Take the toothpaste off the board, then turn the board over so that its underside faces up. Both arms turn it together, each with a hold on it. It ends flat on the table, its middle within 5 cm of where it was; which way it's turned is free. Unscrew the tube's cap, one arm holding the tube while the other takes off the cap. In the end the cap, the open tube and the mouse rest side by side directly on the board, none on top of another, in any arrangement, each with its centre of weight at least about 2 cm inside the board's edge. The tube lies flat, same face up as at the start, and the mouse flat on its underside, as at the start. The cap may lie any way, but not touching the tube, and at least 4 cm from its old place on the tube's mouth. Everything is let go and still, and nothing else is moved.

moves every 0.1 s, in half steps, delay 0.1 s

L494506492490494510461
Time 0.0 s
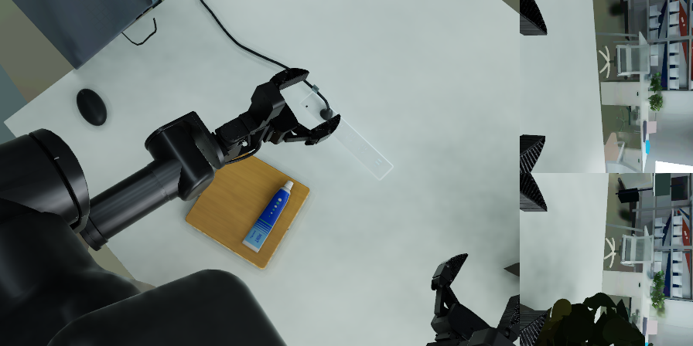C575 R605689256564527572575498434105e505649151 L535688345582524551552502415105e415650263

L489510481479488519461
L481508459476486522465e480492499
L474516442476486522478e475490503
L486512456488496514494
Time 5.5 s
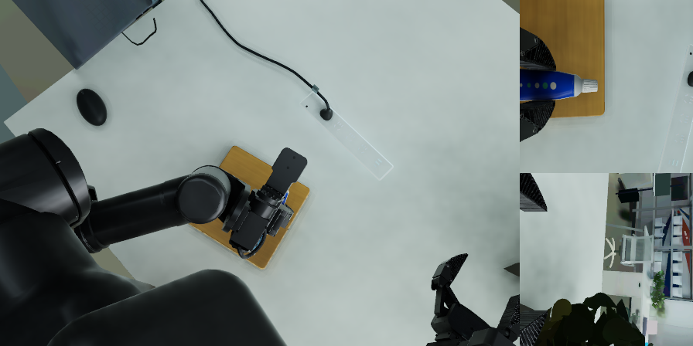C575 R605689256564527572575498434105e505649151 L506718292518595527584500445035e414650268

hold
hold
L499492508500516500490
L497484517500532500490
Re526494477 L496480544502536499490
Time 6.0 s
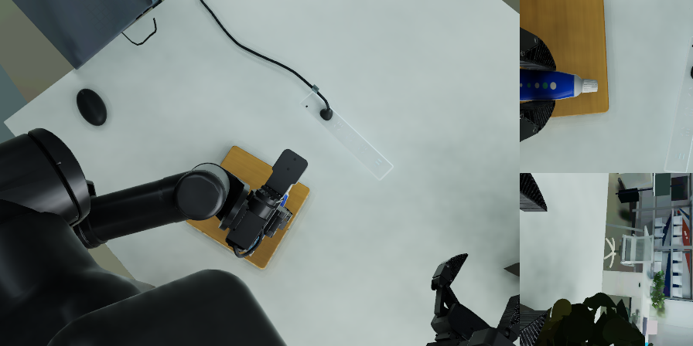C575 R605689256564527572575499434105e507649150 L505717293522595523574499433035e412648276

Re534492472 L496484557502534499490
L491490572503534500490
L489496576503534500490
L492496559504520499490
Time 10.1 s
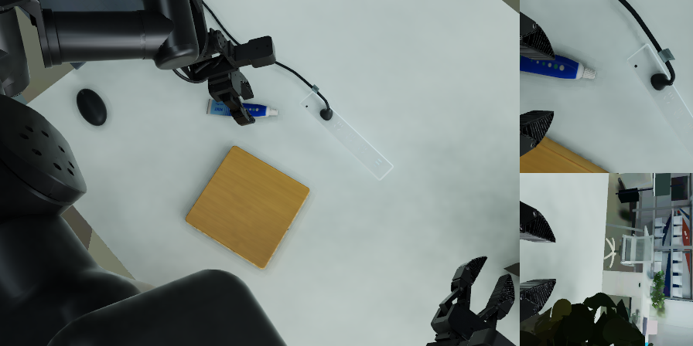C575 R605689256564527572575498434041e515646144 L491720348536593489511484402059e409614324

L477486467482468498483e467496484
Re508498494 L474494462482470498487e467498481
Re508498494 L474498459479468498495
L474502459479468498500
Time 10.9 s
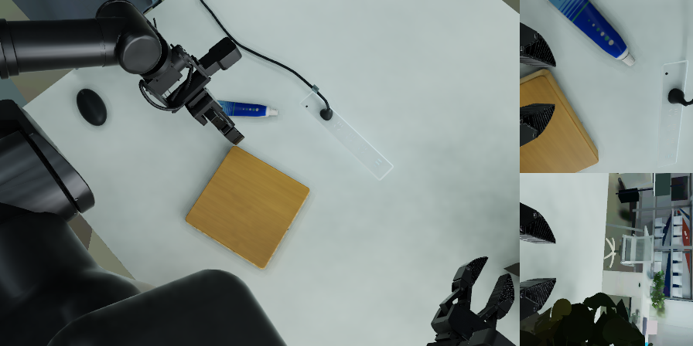C575 R605689256563527572576498435041e515646144 L483720333547586482551457425043e397612318

L486510483488482501500
L490508482487476499500
L486512483489480498500
L488512486489482498500
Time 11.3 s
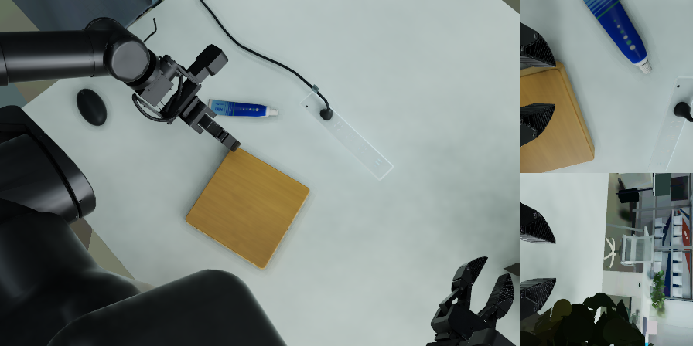C575 R605689256564527572575498434041e515646144 L480722329550585481560451437043e394612315

L493510490489482498500
L492510491490482500500
L494508495492486499500
L495510496489482498500
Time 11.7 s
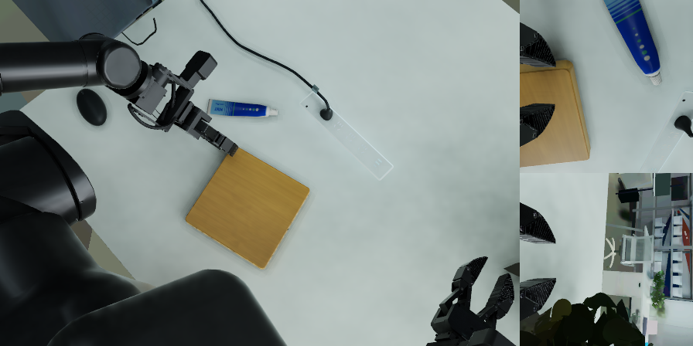C575 R605689256564527572575498434041e515646144 L479723326553583481566446448043e393614312

L496512498484474499500
L494512499487478499500
L497506502494490499500
L501502504
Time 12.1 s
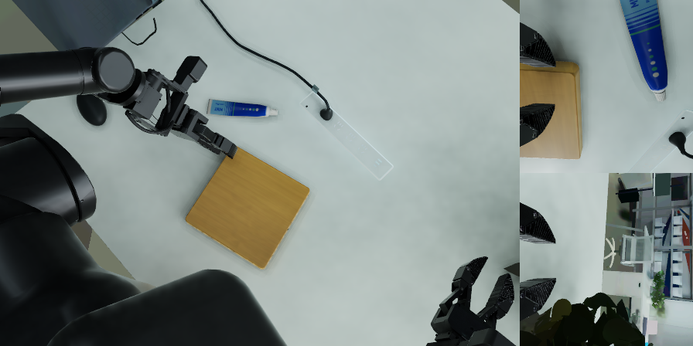C575 R605689256564527572575498434041e515646144 L478725325556581481571441461043e392616310

hold
hold
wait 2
R496502505501500502500e501500502
R489508522503498508500e507504510
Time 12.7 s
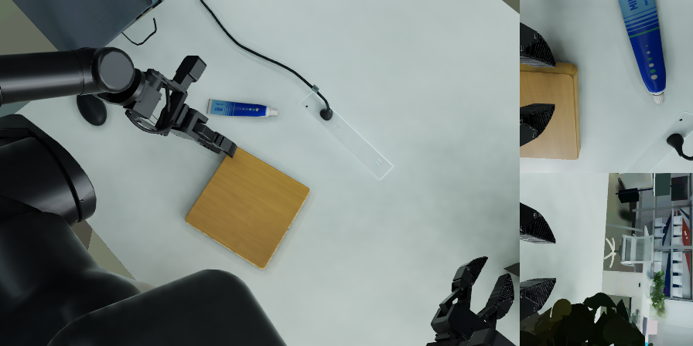C575 R605689256564527572575499434041e516646145 L479725326556580481571441462043e392616310

R478514545508494514500e515508519
R464520567509492520500e522510528
R447526588509488528500e530512535
R431528604510486532500e535514544
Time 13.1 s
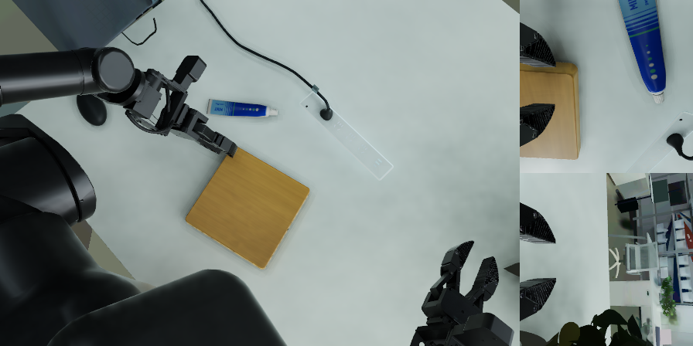C575 R596695271553532578578518440041e521648150 L479725326556580481571441462043e392616310

R417528616510482535500e541512552
R398530622506478537500e547510557
R385526622505474538500e551506562
R371526616500470539500e555502564
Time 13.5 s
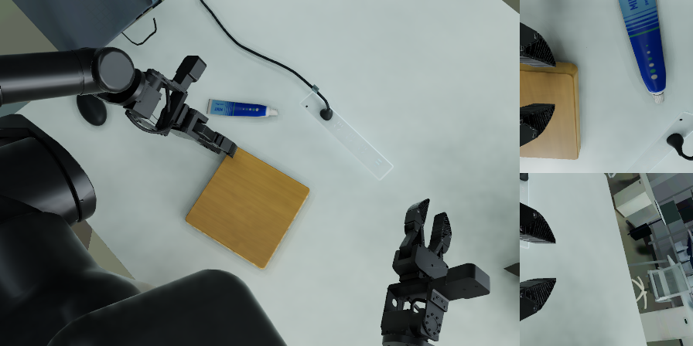C575 R575702295529541586577543453041e531649161 L479725326556580481571441462043e392616310

R364528602495468538500e557496568
R360528586490466534500e558490569
R362532564486466532500e560484568
R372534543482468530500e559478566
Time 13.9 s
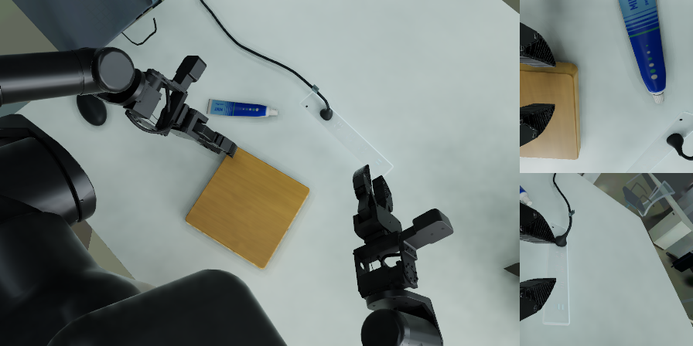C575 R549708309501550586572559465041e541648173 L479725326556580481571441462043e392616310

R384538520477468523500e556474563
R401538501475470520500e554470560
R424538485473474517500e552466557
R445538473472478512500e548464552
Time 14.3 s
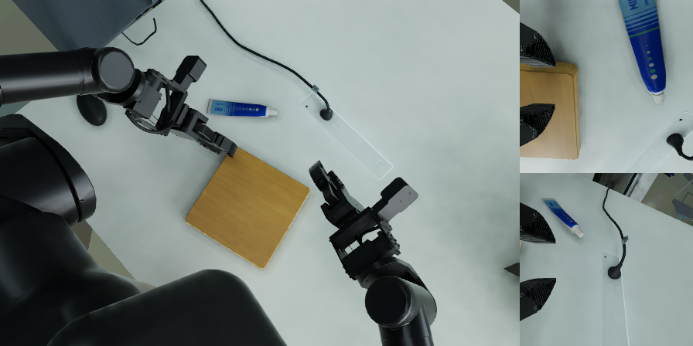C575 R527717309472564571567566466041e553641185 L479725326556580481571441462043e392616310

R464536466474480508500e544462545
R481532462476484507500e537464540
R495526462476488504500e533466533
R503522466480490502500e528468529
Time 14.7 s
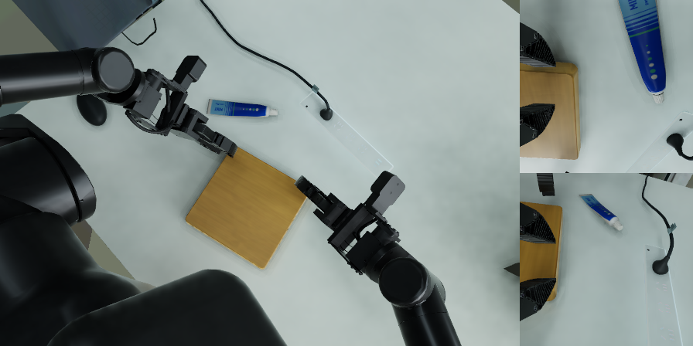C575 R523723302462573557566564462041e559635192 L479725326556580481571441462043e392616310

R508516473484494501500e522474524
R507510478488496501500e516480516
R502506486493496500500e508488509
R501502494e503496505
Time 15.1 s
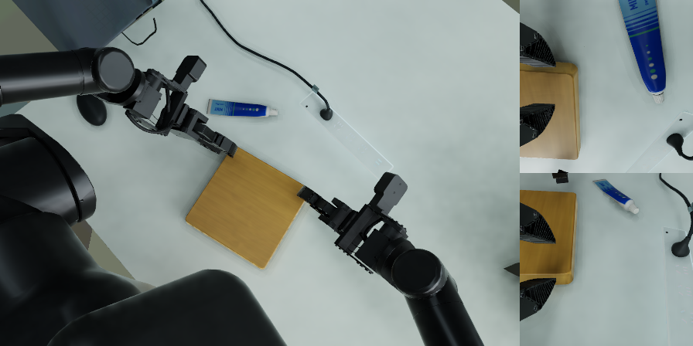C575 R525725297460577549567561458041e563631196 L479725326556580481571441462043e392616310

hold
R494498502
R496498501
R496498501
R497498502
R497498502
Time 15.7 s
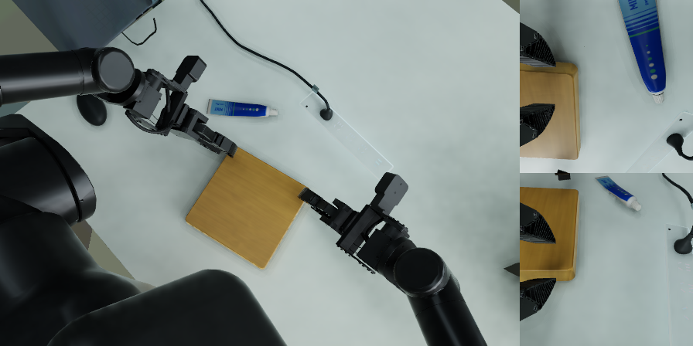C575 R525725297460577549567561458041e563631197 L479725326556580481571441462043e392617309

hold
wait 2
R495522503 L500522497
R489544505 L504544495
R481544504 L509542492
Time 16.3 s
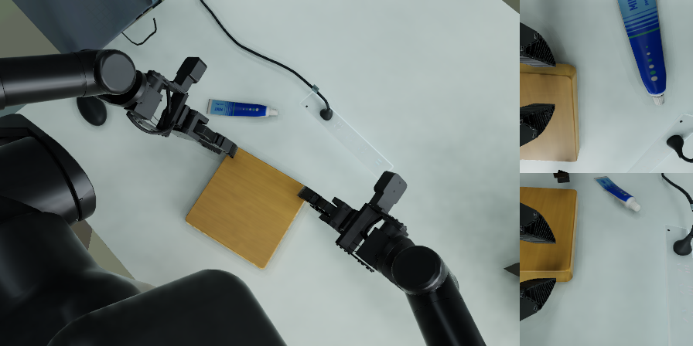C575 R523730298460577549567561459041e561632199 L479731325556580481571441462043e394619309

R481532504 L513526491
R483514507 L514510492
R483506504 L510502490
R485500503501498502500 L509498492499502498500
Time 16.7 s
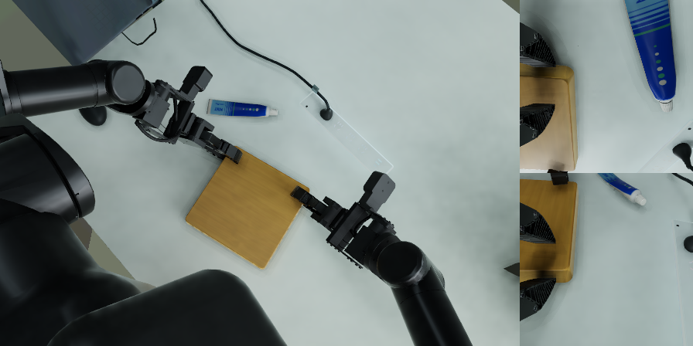C575 R521732300460578549567561458041e558633201 L481733324556581481571441462043e396623307

R481498504 L512496489
R476496504 L514494488
R472492505501498504500 L517492486497500495500
R467490506502498506500 L519490482495500493500
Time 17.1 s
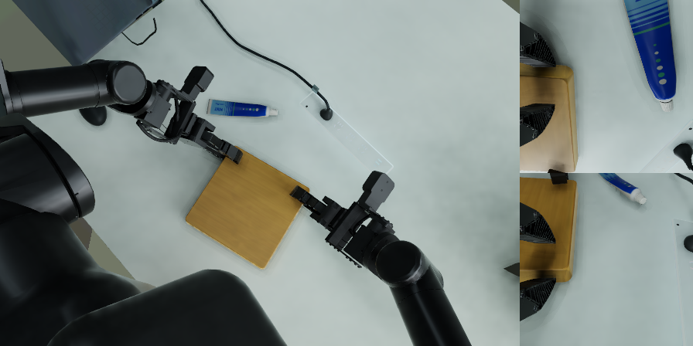C575 R521732300460578549567561458041e558633201 L482733324556581481571442461044e396623307

R464488508505496507500 L522488480495500493500
R461480507508496504494 L522480480499502491494
R459472507511496505494 L524472478502502489493
R459456504518496502489 L520456479509502484488
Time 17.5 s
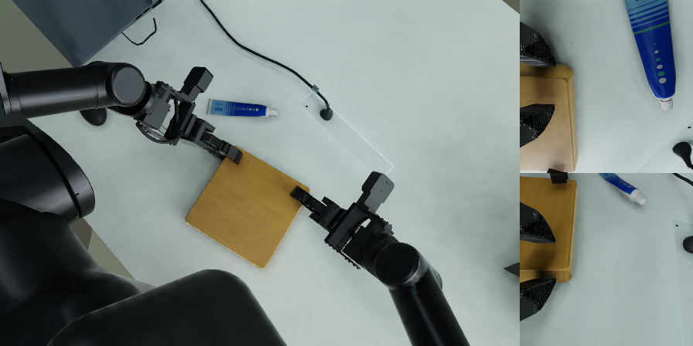C575 R521732299462577550568560459040e559634198 L481732324557581483571442460043e393621306

R460442506525496497490 L520444479513502481489
R461428503530496494487 L518430477520504476486
R462418502535496490490 L521420478525504473489
R464414501536496489490 L524416478525506473488
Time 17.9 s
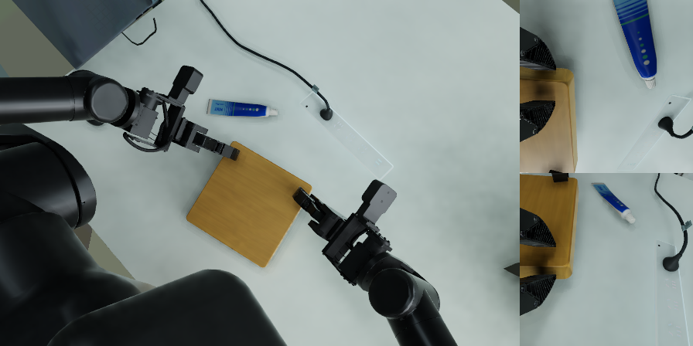C575 R523722299470571564575558470030e562634187 L481722325566575498564442449033e385615302

R464418501536496489492 L526418477525508473491
R473420507535498490492 L537420486527510472490e470486460
R479422512535498490494 L545424495525510470491e481500462
R488422521535498490494 L553424507525510470491
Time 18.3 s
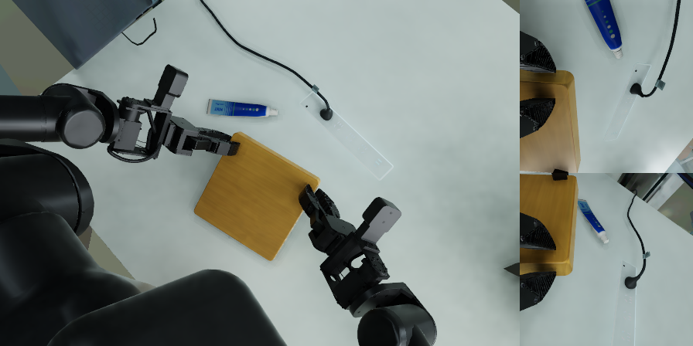C575 R528707300483556581584552482024e564633176 L486708327578561511551447432029e379611296

R490424524536498492494 L557426512525512470490
R497428534535500490494 L565430520525516470490
R501434540532500490505 L572436530524518471490
R502442545530498491500 L572444533522516472504
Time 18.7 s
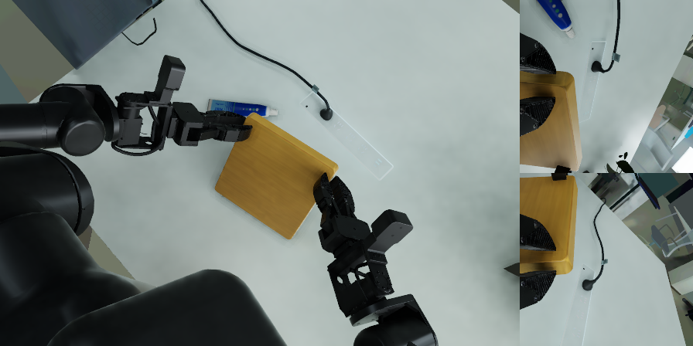C575 R536697305492540591589544488022e563634173 L496697335589544514536454419026e381615294

R497446548529498492500 L567450534519516475500
R487456541523498494500 L556460524515514480500
R469456522524496493500 L535462505518514477500
R453454506529492489500 L517462483522516472500
